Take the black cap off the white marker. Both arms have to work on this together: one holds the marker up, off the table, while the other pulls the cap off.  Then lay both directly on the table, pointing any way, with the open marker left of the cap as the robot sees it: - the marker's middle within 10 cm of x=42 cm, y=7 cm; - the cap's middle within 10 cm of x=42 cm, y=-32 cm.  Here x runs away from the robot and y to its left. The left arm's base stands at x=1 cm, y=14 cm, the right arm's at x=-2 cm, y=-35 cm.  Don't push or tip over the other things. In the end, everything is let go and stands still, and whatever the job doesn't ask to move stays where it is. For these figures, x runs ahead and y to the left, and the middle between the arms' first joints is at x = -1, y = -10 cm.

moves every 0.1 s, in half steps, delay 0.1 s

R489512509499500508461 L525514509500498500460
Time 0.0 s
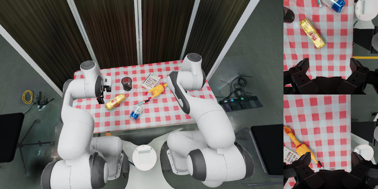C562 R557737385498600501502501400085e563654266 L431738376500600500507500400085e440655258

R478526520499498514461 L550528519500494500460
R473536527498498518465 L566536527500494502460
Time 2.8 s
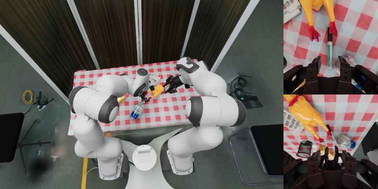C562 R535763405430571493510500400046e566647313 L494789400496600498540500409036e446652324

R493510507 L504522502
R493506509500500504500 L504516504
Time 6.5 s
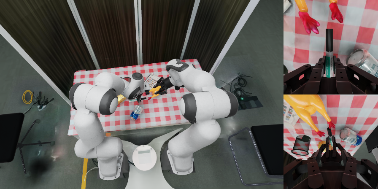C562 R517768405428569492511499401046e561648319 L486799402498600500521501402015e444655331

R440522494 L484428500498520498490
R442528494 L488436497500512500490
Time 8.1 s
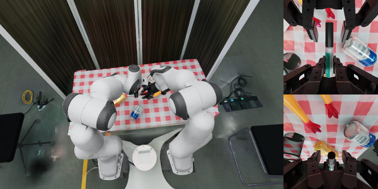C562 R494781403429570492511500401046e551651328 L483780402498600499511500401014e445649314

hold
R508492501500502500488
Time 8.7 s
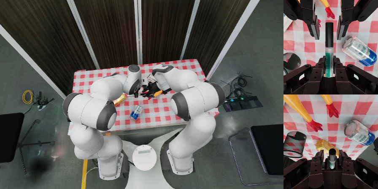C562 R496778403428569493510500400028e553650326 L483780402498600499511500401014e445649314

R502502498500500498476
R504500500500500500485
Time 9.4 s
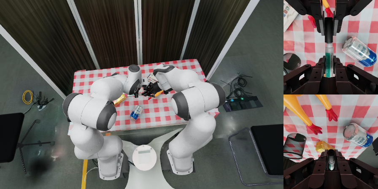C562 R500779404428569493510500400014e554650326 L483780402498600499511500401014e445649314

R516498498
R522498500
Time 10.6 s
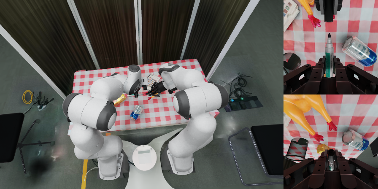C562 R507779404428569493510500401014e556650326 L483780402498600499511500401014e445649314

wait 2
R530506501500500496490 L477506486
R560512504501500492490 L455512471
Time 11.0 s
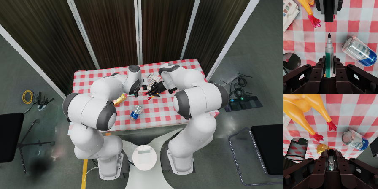C562 R508779404429570492510500401014e556650326 L482780401498600499511499401014e445649314

R578514506501500490490 L442514462
R570514505501500490490 L445516464
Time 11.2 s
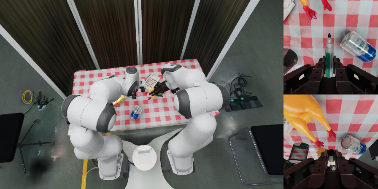C562 R516780405431572493510500401014e557650326 L477782398498600499511499401014e444648311

R564516504501500488490 L451518465
R568518507501500486490 L447522464
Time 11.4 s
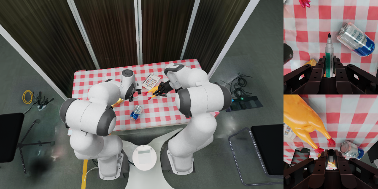C562 R523782405434574493510500401014e559650327 L471783394498600499511499401014e444648308

R564530504501500486490 L453530469
R558542506501500488490 L458540474
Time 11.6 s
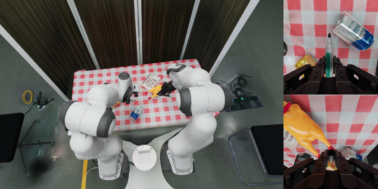C562 R530783406437578494510500400014e559650327 L466786391498600499511499401014e444647306

R552550505501500488490 L464548476
R540558506501500490490 L470556483
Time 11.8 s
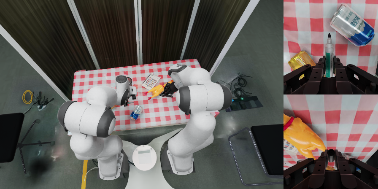C562 R536788406441580494510500400014e559651330 L462790388498600499511499401014e444647307

R525560507501498494490 L481558492
R516560506 L490554497
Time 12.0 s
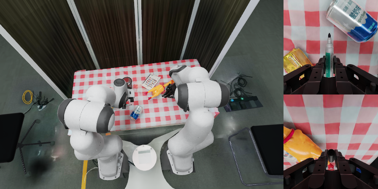C562 R539792406443582494510500400014e559652333 L459794386498600499511500401014e443648309

R511544507500500498490 L492540499
R505532507 L494530499
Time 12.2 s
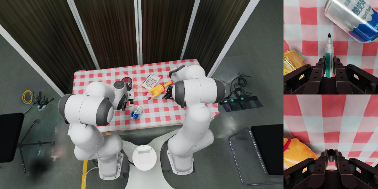C562 R541799406444582493511499401014e557655339 L459800386498600499511499401014e441649316

R500526504 L498526500
R498530504 L500526500
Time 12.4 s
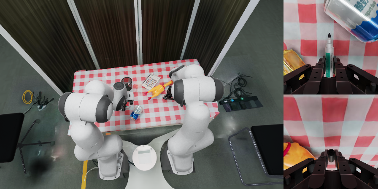C562 R542802407444583493511499401014e556657341 L458804385498600499511500401014e439650320

R500526504 L500522502
R500518504 L500516504
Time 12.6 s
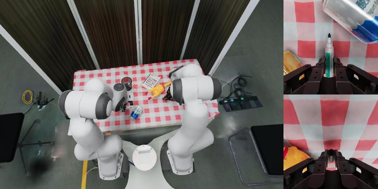C562 R542805407444583493511499401014e555658344 L458806385498600499511500401014e439651323

R500518502 L502514502
R500518504 L502514502
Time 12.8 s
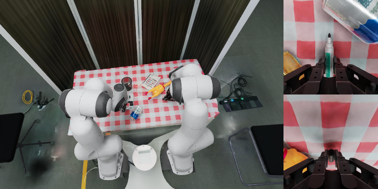C562 R542806407444583493511499401014e555659345 L458808385498600499511500401014e438652325

R500518504 L502516502
R498516504 L502514502
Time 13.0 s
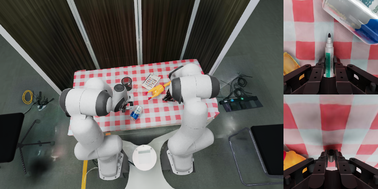C562 R542808407444583493511499401014e555660346 L458809385498600499511500401014e438653326

R500510502 L500508502
R500504504
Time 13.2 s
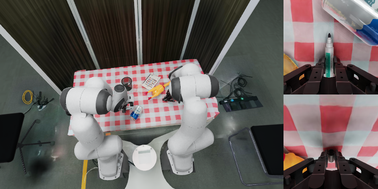C562 R542809407444583493511499401014e555660347 L458810385498600499511500401014e438654328

R500504504
R500504504
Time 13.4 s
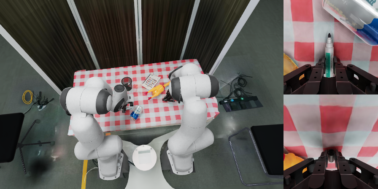C562 R542809407444583493511499401014e555660347 L458810385498600499511500401014e438654329

R500504502
hold
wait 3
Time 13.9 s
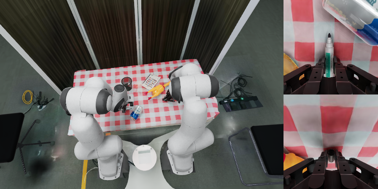C562 R542809407444583493510499401014e555660347 L458810385498600499511500401014e438654329

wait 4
R498502502502500498529 L500500500500502500528
R498502502502500498529 L500500500500502500528
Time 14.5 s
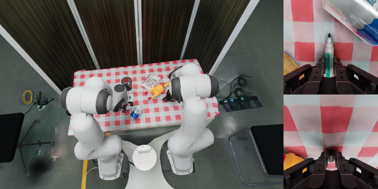C562 R542809407444583493511499401014e555660347 L458810385498600499511500401014e438654329

R498500502500502498528 L500498500500500500528
R500496502500502500519 L500494500500500500520
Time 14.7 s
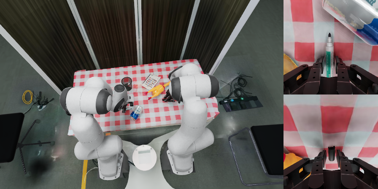C562 R542809407445583494510500401027e555660347 L458810385498600499510500401027e438654329

R500468500500500500510 L500468500500500500511
R500442500 L500442500
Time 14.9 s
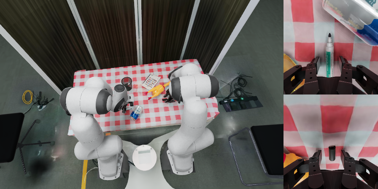C562 R542809407445583494510499400041e555660347 L458810386498600499510500401040e438654329

R500404496 L496404498
R501388494 L499388492
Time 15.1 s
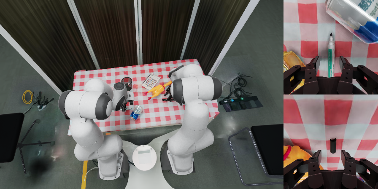C562 R542801408445583495510500400042e557656341 L458802386498600500510500401043e440650319

R501382494498500500540 L501380494500500500540
R499386494498500500540 L501384494500500500540
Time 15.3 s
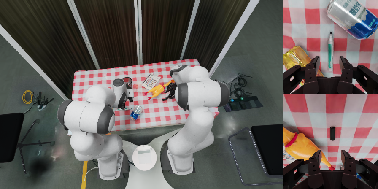C562 R542789408444583495510500400044e560652331 L458790386498600500510500401044e444647305

R501438494498498500540 L500438496498500498539
R501484494498498500531 L498484496498500498530
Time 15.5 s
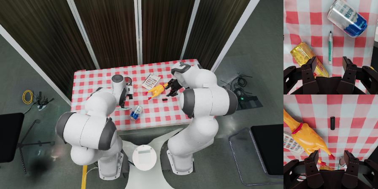C562 R542778408444583495510500400058e563649323 L458779386497600500511501401059e446647293

R502514496498500500522 L498514498500500498522
R500506500500500500513 L500504502502500498512
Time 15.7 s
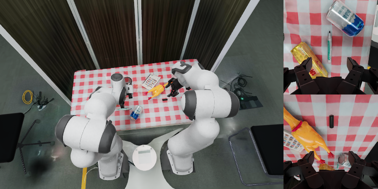C562 R542778407444583494510499401076e563649321 L458779385498600499511500401077e446647291

R498494504502500500505 L498496500
hold
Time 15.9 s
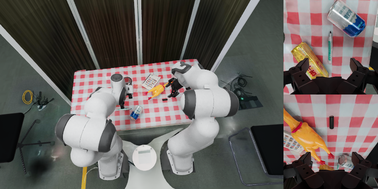C562 R542779407444583494510500401084e563649322 L458779386498600500511500401085e446647292

hold
hold
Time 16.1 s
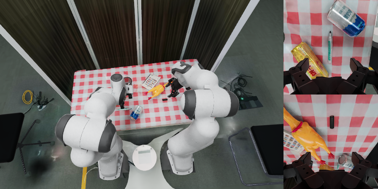C562 R542778407444583494510500401084e563649322 L458779386498600500511500401085e446647292

hold
hold
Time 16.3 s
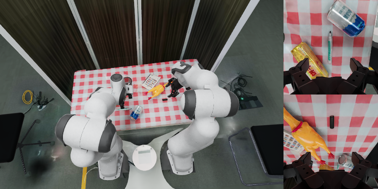C562 R542778407444583494510500401084e563649322 L458779386499600500511500401085e446647292

hold
hold
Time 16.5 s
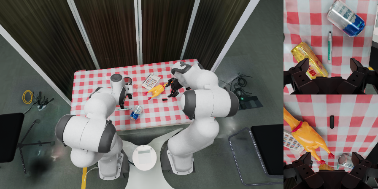C562 R542778407444583494510500401084e563649322 L458779385499600500511500401085e446647291

hold
hold
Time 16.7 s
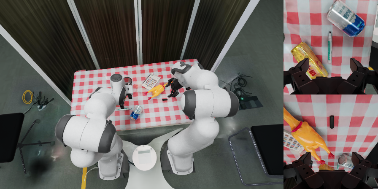C562 R542778407444583494510500401084e563649321 L458779385499600500511500401085e446647291

hold
hold
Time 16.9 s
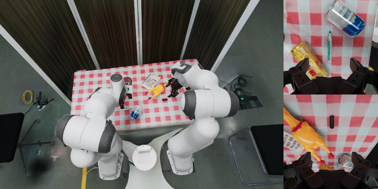C562 R542778407444583494510500401084e563649321 L458779385499600500511500401085e446647291

hold
hold
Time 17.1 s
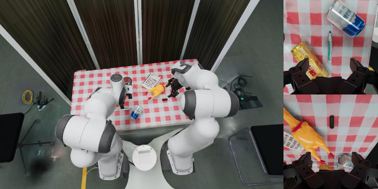C562 R542778407444583494510500401084e563649321 L458779385499600500511500401085e446647291

hold
hold
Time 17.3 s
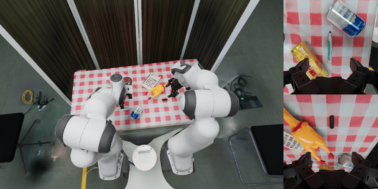C562 R542778407444583494510500401084e563649321 L458779385499600500511500401085e446647291

done
